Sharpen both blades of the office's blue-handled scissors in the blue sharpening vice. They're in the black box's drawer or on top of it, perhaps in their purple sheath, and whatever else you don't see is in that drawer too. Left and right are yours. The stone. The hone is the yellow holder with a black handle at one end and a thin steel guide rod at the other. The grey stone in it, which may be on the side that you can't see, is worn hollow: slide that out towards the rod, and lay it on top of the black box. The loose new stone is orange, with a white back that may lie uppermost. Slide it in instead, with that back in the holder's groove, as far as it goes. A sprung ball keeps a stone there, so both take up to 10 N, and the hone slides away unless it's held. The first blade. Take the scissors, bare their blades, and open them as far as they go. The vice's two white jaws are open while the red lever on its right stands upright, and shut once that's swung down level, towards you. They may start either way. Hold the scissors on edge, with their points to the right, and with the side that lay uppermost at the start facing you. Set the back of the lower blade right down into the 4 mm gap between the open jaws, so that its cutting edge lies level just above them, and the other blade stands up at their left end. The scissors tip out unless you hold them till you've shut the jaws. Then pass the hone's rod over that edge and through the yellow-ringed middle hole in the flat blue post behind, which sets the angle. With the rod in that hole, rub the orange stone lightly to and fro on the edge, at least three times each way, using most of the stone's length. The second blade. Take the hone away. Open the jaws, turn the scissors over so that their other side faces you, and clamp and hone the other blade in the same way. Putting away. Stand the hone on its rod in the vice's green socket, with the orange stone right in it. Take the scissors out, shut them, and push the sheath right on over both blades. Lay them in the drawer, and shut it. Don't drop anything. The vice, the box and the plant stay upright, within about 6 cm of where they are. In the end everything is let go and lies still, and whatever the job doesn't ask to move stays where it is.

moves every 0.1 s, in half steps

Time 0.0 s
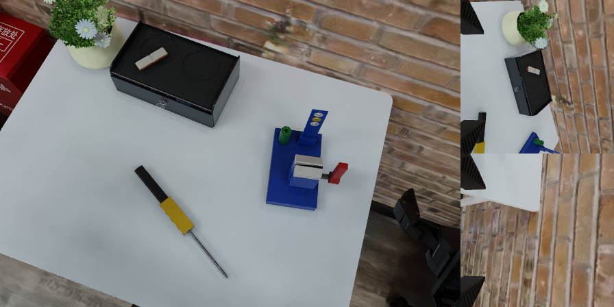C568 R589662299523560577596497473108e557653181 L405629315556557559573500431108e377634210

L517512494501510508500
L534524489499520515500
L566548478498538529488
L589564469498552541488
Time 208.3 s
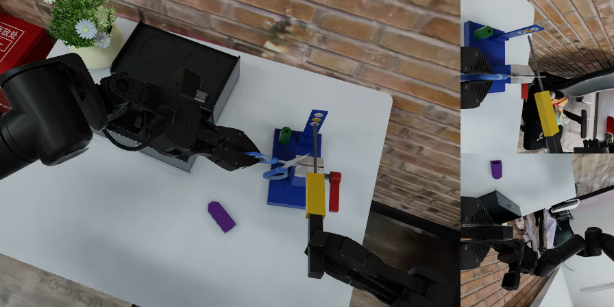C568 R526639274415512552504405529018e598622167 L508655312582557488486500401009e384623276

R511502513499498496490
R508506516
R504506516
R501506515
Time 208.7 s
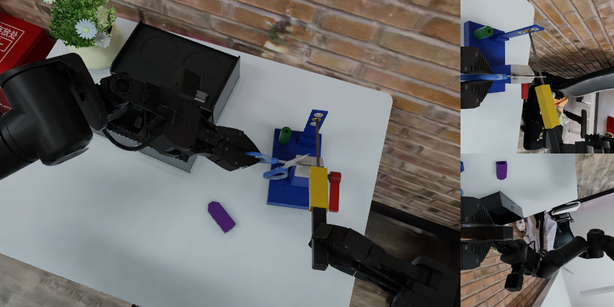C568 R527639277415514551502405530018e598622170 L508655312582557488486500401009e384623276

R502506516
R502502510
hold
hold
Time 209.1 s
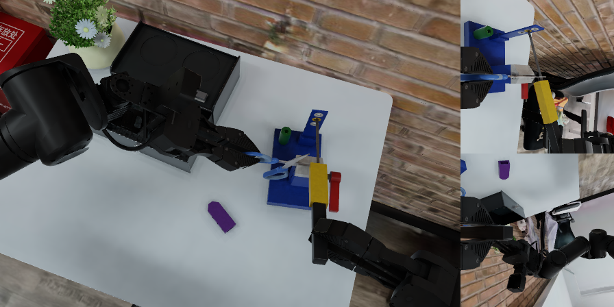C568 R527640279415514551502405530018e598624172 L508655312582557488486500401009e384623276

hold
R502504510501502502490
R501508521503502503490
R502512523
R503512520504502500490
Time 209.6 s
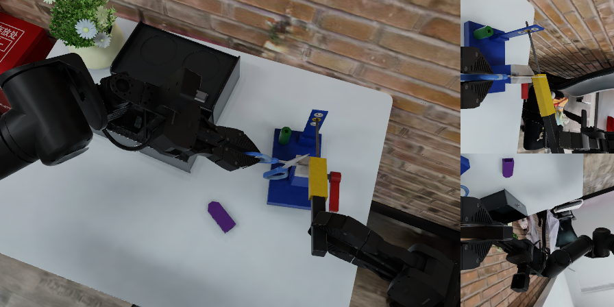C568 R528641282415512552504404529018e597626174 L508655312582557488486500401009e384623276

R501518508506500500490
R500522500508500499490
R503520514
R505514532498500501490
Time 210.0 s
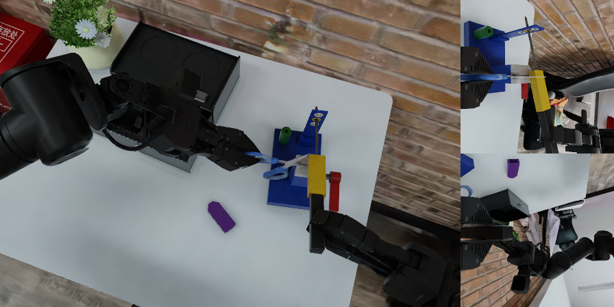C568 R528645284415510552504403524018e594631178 L508655312582557488486500401009e384623276

R509518552
R507522559
R505520554
R504518545
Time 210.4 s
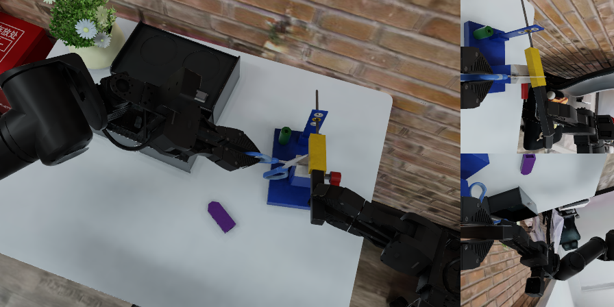C568 R530647294415510552504403525018e592633188 L508655312582557488486500401009e384623276

R502512523
R500508506
R496500482
R494494466
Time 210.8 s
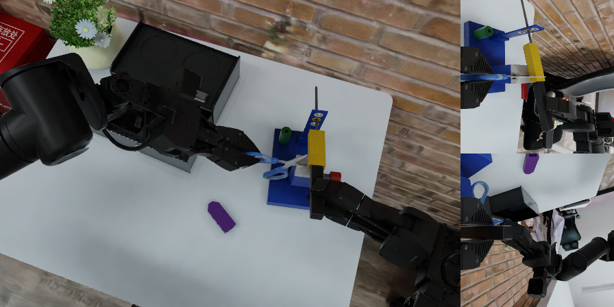C568 R530648296415510552504403525018e592633190 L508655312582557488486500401009e384623276

R493490447
R492488439
R492490443
R495492451
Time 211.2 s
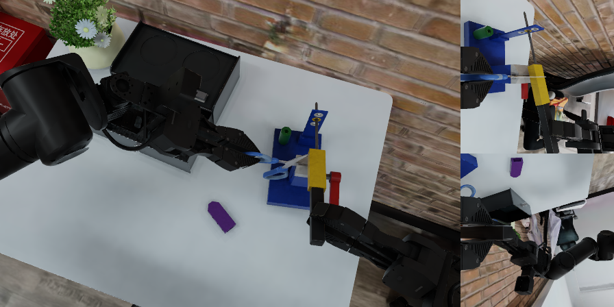C568 R528645285415511552503403525018e594630179 L508655312582557488486500401009e384623276

R496496472
R498502490
R499504498
R501504497
R501504497
R499504498
R499504498
R499504498
R499504498
R499504498
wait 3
R504508516
